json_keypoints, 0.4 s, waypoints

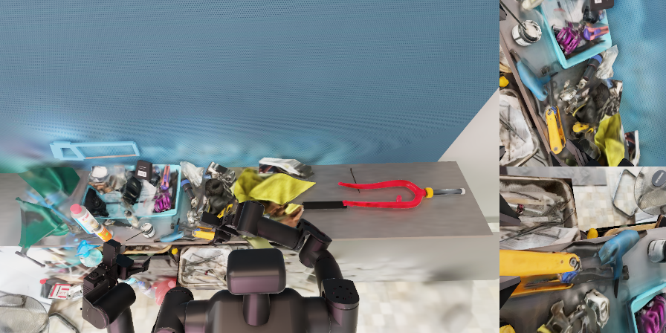R 373 185 235, 9 55 -83, 99 -17 -1, 51. L 257 432 398, 74 -33 -59, -41 -91 0, 107. Camera -128 -3 1482, 57 2 -82, -1 -100 -3
{"right": {"points": [362.7, 118.4, 334.5, 338.1, 190.5, 235.1, 408.6, 178.5, 234.7]}, "left": {"points": [168.5, 470.8, 468.8, 231.1, 373.9, 397.3, 282.6, 489.6, 397.8]}}

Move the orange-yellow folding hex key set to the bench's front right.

{"right": {"points": [382.8, 130.7, 319.6, 358.4, 202.9, 220.1, 429.4, 190.8, 220.1]}}
